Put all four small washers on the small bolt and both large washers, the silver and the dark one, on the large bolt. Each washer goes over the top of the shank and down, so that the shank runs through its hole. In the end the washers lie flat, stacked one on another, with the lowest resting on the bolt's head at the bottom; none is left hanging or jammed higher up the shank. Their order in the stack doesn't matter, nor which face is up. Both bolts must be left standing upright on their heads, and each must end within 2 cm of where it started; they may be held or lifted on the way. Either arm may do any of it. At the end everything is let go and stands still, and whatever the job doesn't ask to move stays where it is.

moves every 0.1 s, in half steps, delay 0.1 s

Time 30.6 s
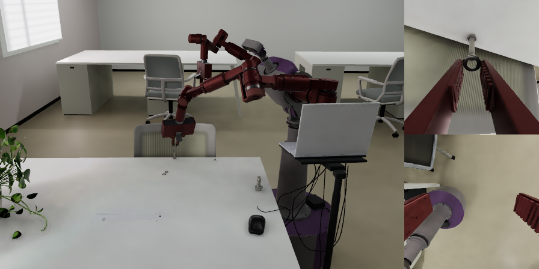C520 R503644824500600496470503595092e523588913 L464691712483588545407500464018e550583641

hold
hold
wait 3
L499506502
L499510504
L499514508
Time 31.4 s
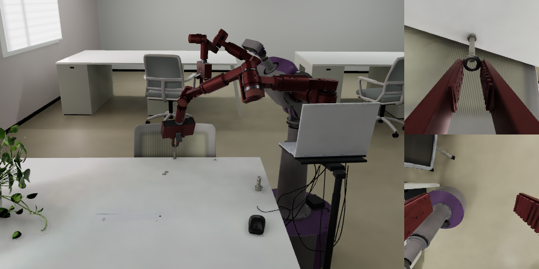C520 R503644824500600496470503595092e523588913 L464692713483588545407500464018e550584642

L496518511
L497514509
L497510508
L498504506
hold
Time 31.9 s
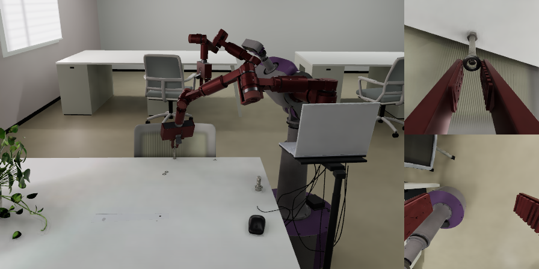C520 R503644824500600496470503595092e523588913 L463695715483588545407500464018e548587644

hold
hold
L499504502
L497506503
L497504503
L499504504
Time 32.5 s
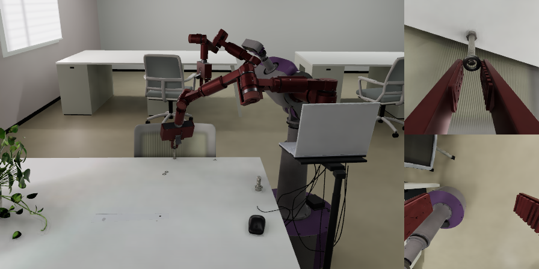C520 R503644824500600496470503595092e523588913 L463696715483588545407500464018e548587645

L499504504
L498504506
hold
hold
hold
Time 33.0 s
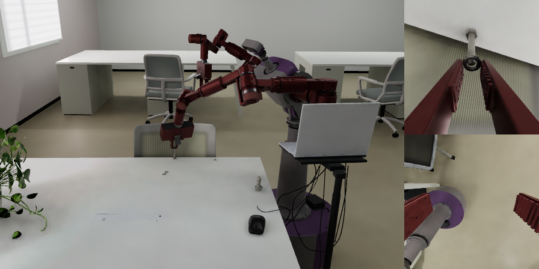C520 R503644824500600496470503595092e523588913 L462696716483588545407500464018e548588647

hold
L500500500496500499490
L499502502492500497490
L499506502489500496490
L501508503485500494490
L502514501487502495490
L502520501489502496490
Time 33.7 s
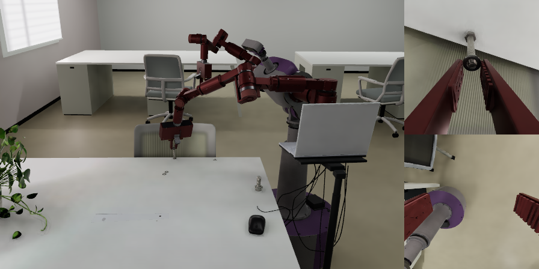C520 R503644824500600496470503595092e523588913 L462698717485592536407499464018e546589654

L503532499487500495490
L502536501487500495490
L502536501486500493490e489534536
L502536501482500491490e490538545
L502530505485500494490
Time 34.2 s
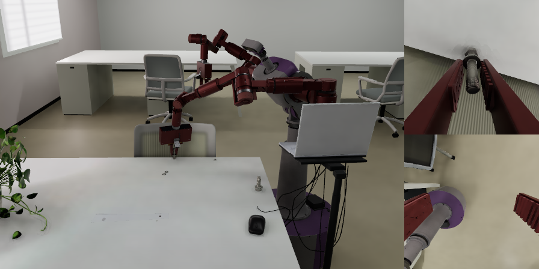C520 R503644824500600496470503595092e523588913 L462707716491597524407500464018e544594662

L502518505491500497490
L500508500
hold
hold
hold
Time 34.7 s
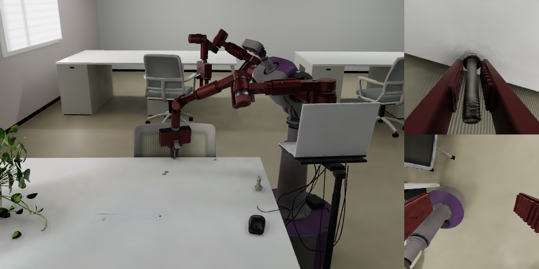C520 R503644824500600496470503595092e523588913 L462710716492598520407500464018e544598668

L500500500500500500520
L500500500500500500520
L500478500500500500508
L500458500
L498434499
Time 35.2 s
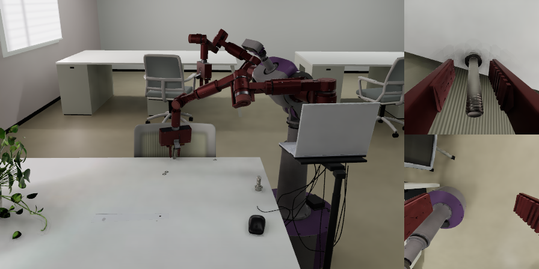C520 R503644824500600496470503595092e523588913 L463706717492598519407500465037e544595667

L500420500
L518436498499502502500e511454470
L535458498500506500500e513456458
L569478493498512499500
L603492493496516501500
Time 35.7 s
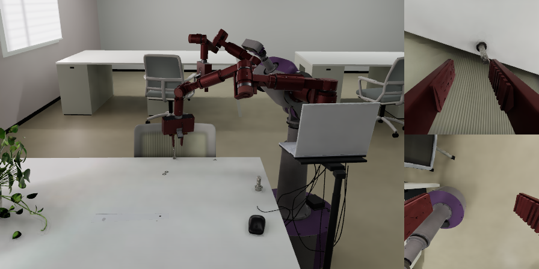C520 R503644824500600496470503595092e523588913 L471693717494598519405500469037e549582661

L617496490496518501500
L621496489498520499500
L616496491498518499500e538440465
L619496490496518501500
L598496493497516501500
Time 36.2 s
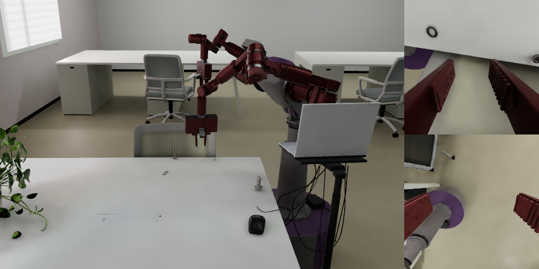C520 R503644824500600496470503595092e523588913 L504693715498599516401500486037e557566652

L584496492497514501500
L551510495498508499500
L526522499
L511542500
L503556499
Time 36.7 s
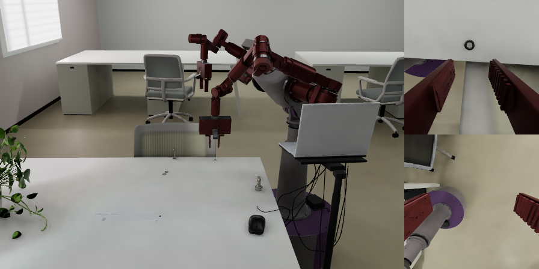C520 R503644824500600496470503595092e523588913 L516697713499599515400500492037e561560652

L502554501
L502544501
L502526501
L502512501
L500506500
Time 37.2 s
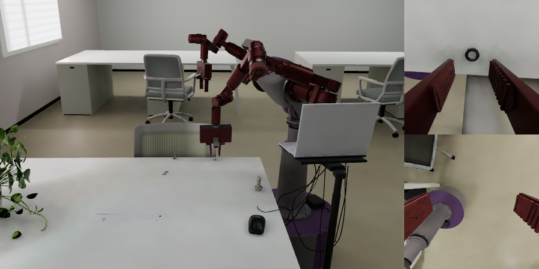C520 R503644824500600496470503595092e523588913 L517707713499599515400500493037e558565654

hold
hold
hold
L500508500
L500516500
L500518500
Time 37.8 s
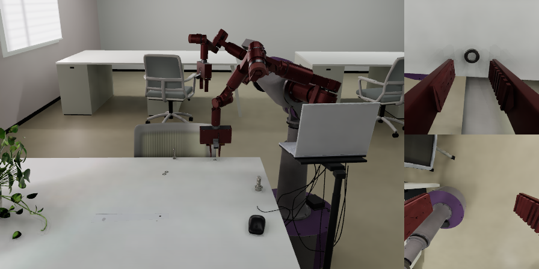C520 R503644824500600496470503595092e523588913 L517709713499599515400500493037e557566655

L500520500
L500516500
L500510500
L500508500
L500506500
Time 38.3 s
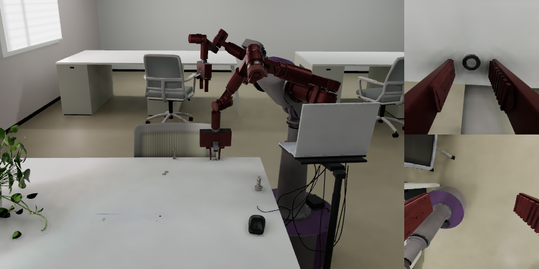C520 R503644824500600496470503595092e523588913 L517712713499599515400500493037e556568656

hold
hold
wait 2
L500502500500502500473
L502502501500502500473
L499500502501500503491
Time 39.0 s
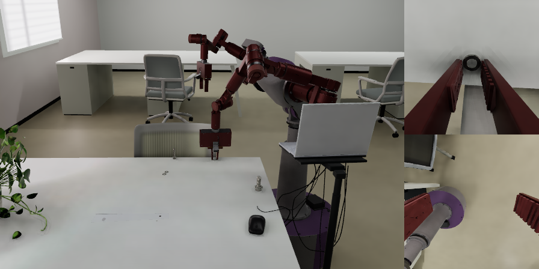C520 R503644824500600496470503595092e523588913 L516712713499599515400500493018e556568656

L500496500499500502493
L498498499500500500493
L500500500500500500493
L501486498
L500472500
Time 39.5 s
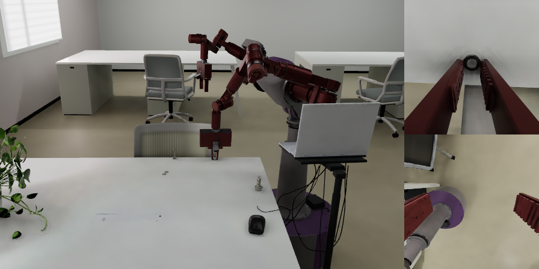C520 R503644824500600496470503595092e523588913 L517711713498599515400499493018e557567654

L485438501503498499490
L473408499506496500490
L429416495514488503490
L391440494520482503490
L379468494525480503490
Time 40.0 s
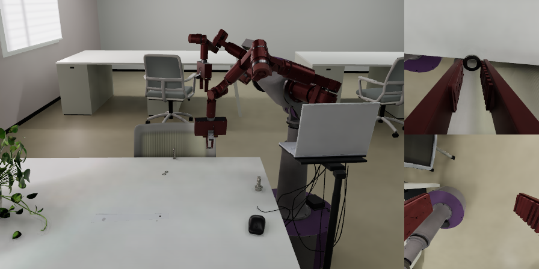C520 R503644824500600496470503595092e523588913 L503693713496597524401499486018e558566646

L370492493524478504490
L376500495524478504490
L376502495523480506490
L400504495519484505490
L424504498516488504490
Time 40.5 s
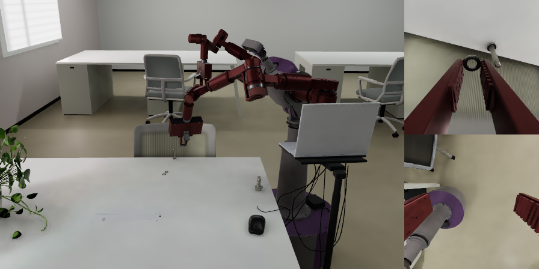C520 R503644824500600496470503595092e523588913 L469691711484589542406499467018e552582637

L458504499508492503490
L483506505e494502515
L492508510e494498521
L493512512
L495512513
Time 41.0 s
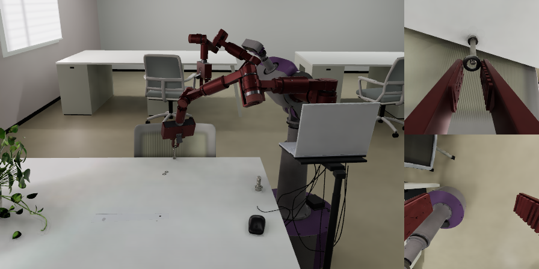C520 R503644824500600496470503595092e523588913 L464692713482588545407500464018e550587639

L498512512
L497508508
L499504504
hold
Le499494508
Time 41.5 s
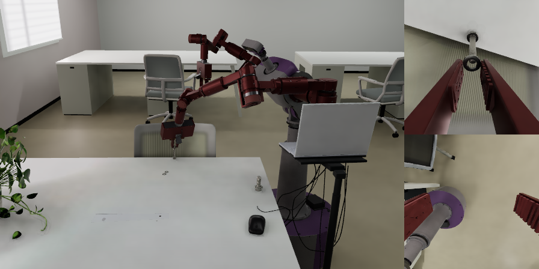C520 R503644824500600496470503595092e523588913 L463694714482588545407500464018e549589641

Le499494508
hold
hold
hold
hold
L497502501
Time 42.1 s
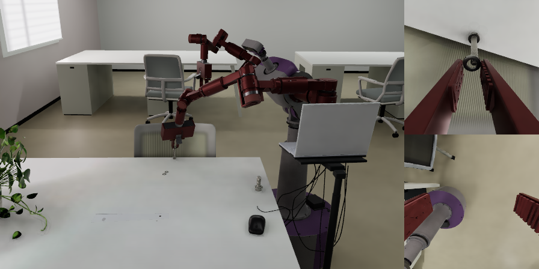C520 R503644824500600496470503595092e523588913 L464695715483588545407500464018e548589641

L497502501
L497504501
L497504503
L499504504
hold
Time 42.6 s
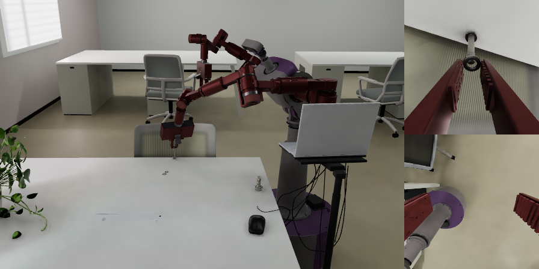C520 R503644824500600496470503595092e523588913 L463695715482588545407499464018e548589642

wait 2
L500502500
L499504502
L501504504
L501504504
L499504504
L499504504
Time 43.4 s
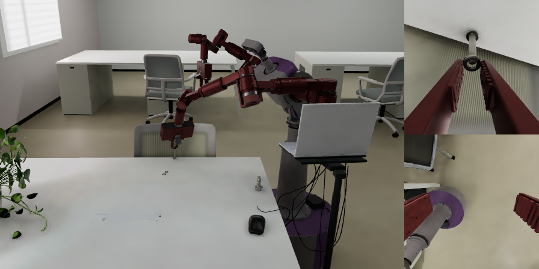C520 R503644824500600496470503595092e523588913 L463696716482588545407500464018e548589643

hold
hold
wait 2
L499502502496500499490
L499502502492500497490
L499504504489500496490
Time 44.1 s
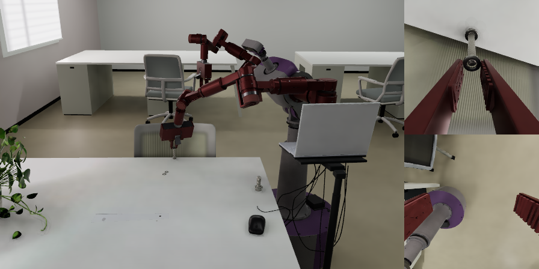C520 R503644824500600496470503595092e523588913 L462697717483589543407500464018e547590646

L499508502485500494490
L502516501487500495490
L501522498489500496490
L501530498488500493490
L503534499488500493490
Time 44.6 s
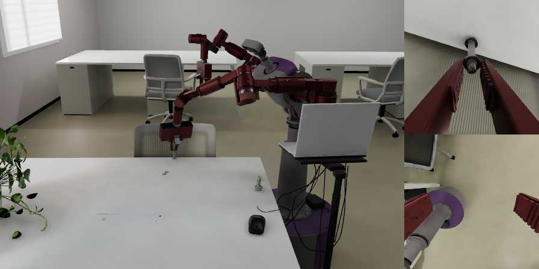C520 R503644824500600496470503595092e523588913 L462701716487594532407500464018e546591655

L504536501483500494490
L502536501481500493490
L501528504485502494490
L501520503489500496490
L502508501e496514505
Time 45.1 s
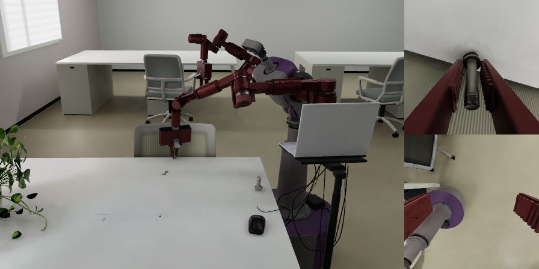C520 R503644824500600496470503595092e523588913 L462709716492598520407500464018e544597665

L500502500e498508493
hold
hold
hold
hold
L500498500500500500520
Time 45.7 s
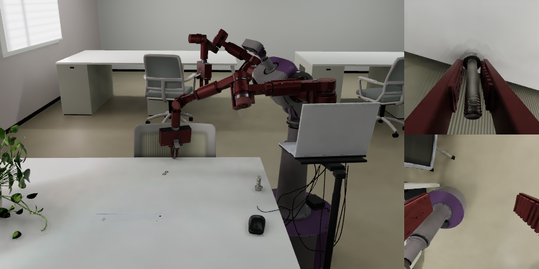C520 R503644824500600496470503595092e523588913 L462709716492598519407499464018e543598666

L500498500500500500520
L500478500500500500507
L500454500
L494420481
L491398461
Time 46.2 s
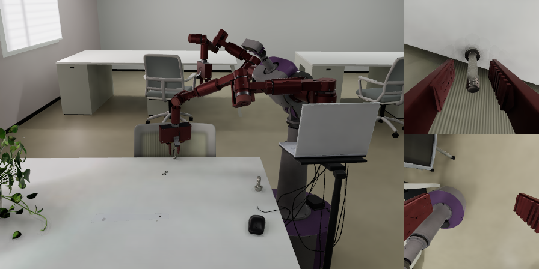C520 R503644824500600496470503595092e523588913 L463701716493598519407501464037e544594663

L483406424
L477424394498500499500
L474456378496500499500
L476482380
L480504397498498499500
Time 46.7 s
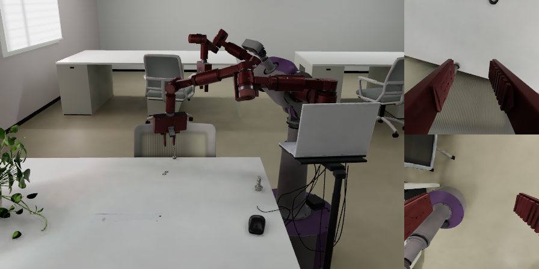C520 R503644824500600496470503595092e523588913 L457684689493598517406500465037e547588654

L484520415
L491544448
L495562473
L500570489
L501572498
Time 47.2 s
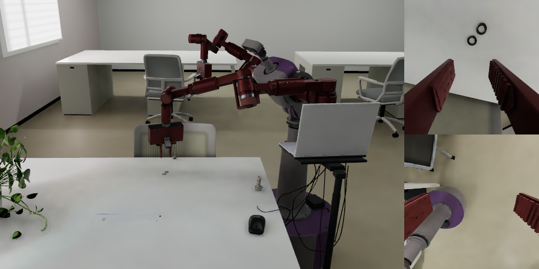C520 R503644824500600496470503595092e523588913 L455696676494598517407500464037e545595648

L502558501
L502548501
L499530502
L500514500
L500506500
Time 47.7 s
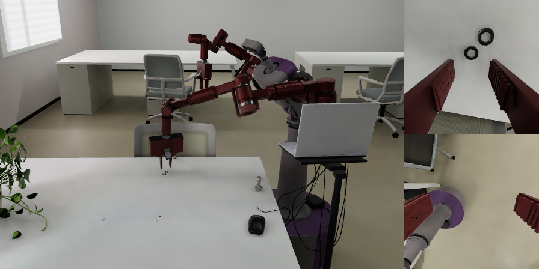C520 R503644824500600496470503595092e523588913 L455706676494598517407500464037e544601648

hold
hold
hold
L502508501
L503516499
L501518498
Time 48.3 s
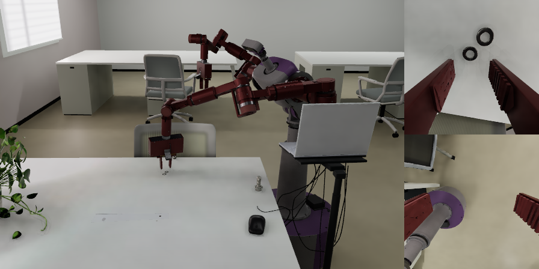C520 R503644824500600496470503595092e523588913 L455708676493598517407500464037e544602648

L503518499
L502514501
L500510500
L501510503
L500506500
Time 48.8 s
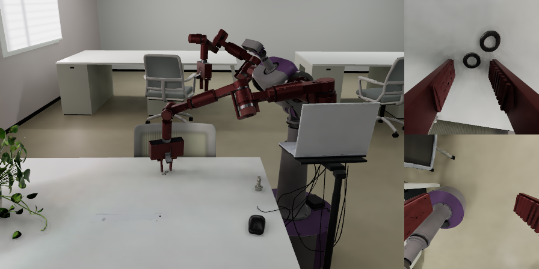C520 R503644824500600496470503595092e523588913 L455712676494598517407500464037e544604648

hold
hold
hold
hold
L500500500498500499473
L500500500498500499473
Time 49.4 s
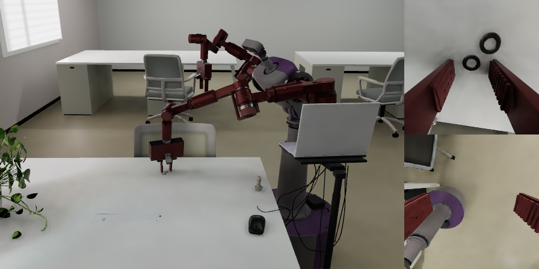C520 R503644824500600496470503595092e523588913 L455712676493598516407500464020e543605648

L501500503500500500491
L500500500500500500493
L499500497500500500493
L500500500500500500492
L500488500
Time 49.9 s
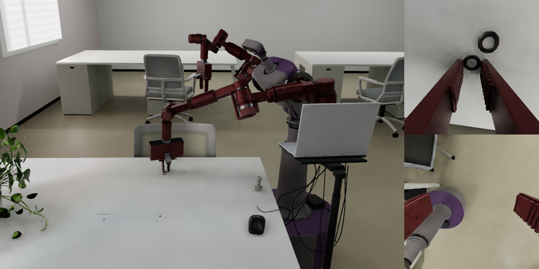C520 R503644824500600496470503595092e523588913 L455712676493598516407500464018e544603649

L502474501
L504440512502500501490
L504408523506500502490
L513410562518500509490
L524430596527500512490
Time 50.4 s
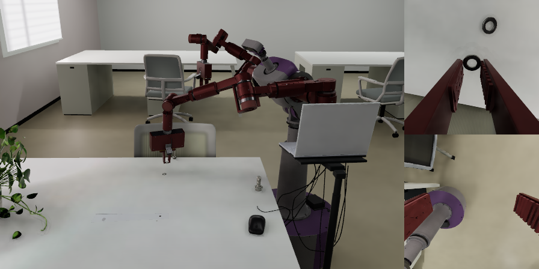C520 R503644824500600496470503595092e523588913 L457696683491597522407500464018e546595645

L532456610530500511490
L532480612530500511490
L525492588524500511490
L519496564519500507490e507488492
L508500537511500504490e501492504
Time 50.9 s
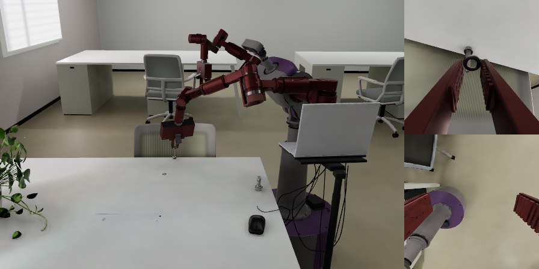C520 R503644824500600496470503595092e523588913 L465691709483588545406501465018e550587637

L499504519
L496512518
L492516521
L493516519
L494514517
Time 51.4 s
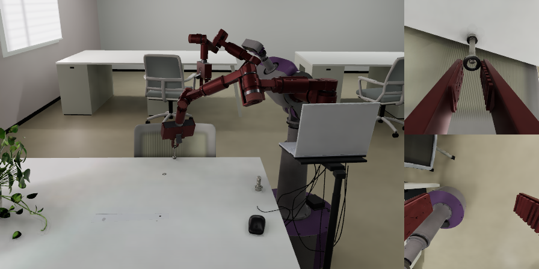C520 R503644824500600496470503595092e523588913 L464693714482587547406500465018e549587640

L496510511
L498506506
hold
hold
hold
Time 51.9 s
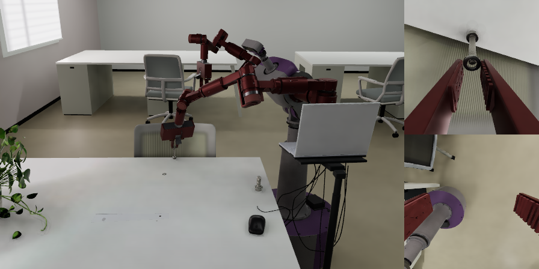C520 R503644824500600496470503595092e523588913 L463695715482587547406500465018e548589641

hold
L499502504
L498504506
L499504504
L497504503
L497504503
L499504504
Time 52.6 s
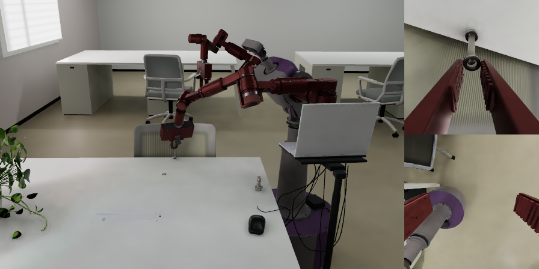C520 R503644824500600496470503595092e523588913 L462696716482587547407500464018e548590642

hold
hold
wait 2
L499500502496500499490
L499502502492500497490
L501506503489500496490
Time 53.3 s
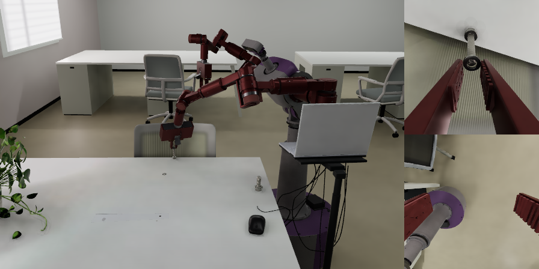C520 R503644824500600496470503595092e523588913 L462697717483588545407500464018e547590645

L499506502485500494490
L502512501485500494490
L503520499489500496490
L501528498487500495490
L501532498485500494490
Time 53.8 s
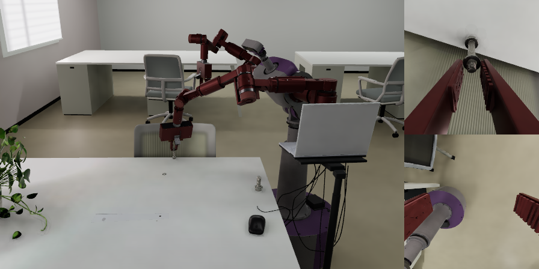C520 R503644824500600496470503595092e523588913 L462701716486593533407499464018e546591655

L504534501481500493490
L501532503479500492490
L501526504485500494490e492534540
L501518503491500497490e493528519
L500508500
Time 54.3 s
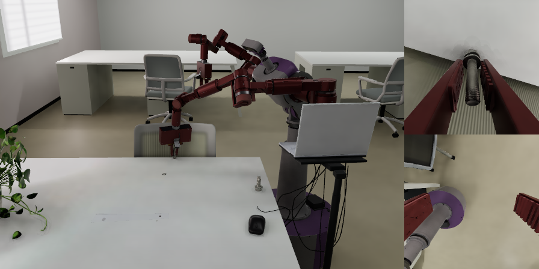C520 R503644824500600496470503595092e523588913 L462708716491598520407499464018e544596665

hold
hold
hold
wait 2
L500500500500500500520
L500498500500500500520
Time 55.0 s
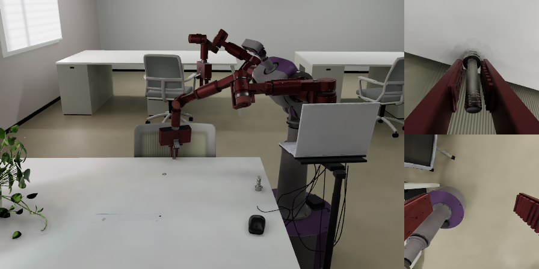C520 R503644824500600496470503595092e523588913 L462709716492598519407499464029e544596666

L500472500500500500507
L500446500
L493416474500496500500
L488396446500494500500e514448461
L478410409498490499500e514458445
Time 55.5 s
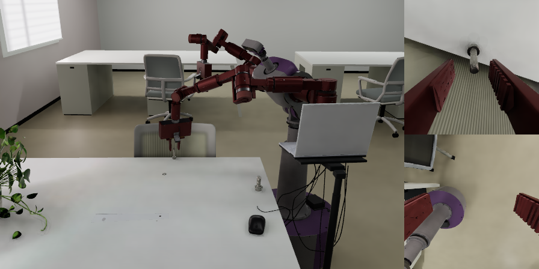C520 R503644824500600496470503595092e523588913 L462693711492598519407500462037e545590662

L473436382498486499500
L473466371498484499500
L475488371496484499500
L476504385498486499500
L480514399498488499500
